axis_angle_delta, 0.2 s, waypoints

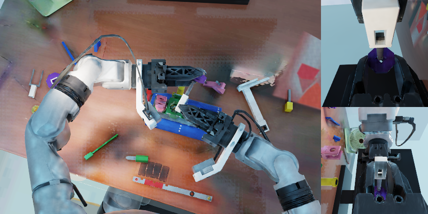R 277 5 190, 27 96 0, 0 0 100, 16. L 351 -3 188, 27 -96 -1, 0 1 -100, 34. Camera 97 3 961, 22 6 -97, 26 -96 0

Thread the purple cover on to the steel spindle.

right position: -0.2 0.2 0.4; rotation: 0.76 -0.26 0.59 0.9; gripper: 0.0
left position: 0.0 -0.1 0.4; rotation: -0.94 -0.33 -0.05 0.8; gripper: 0.0
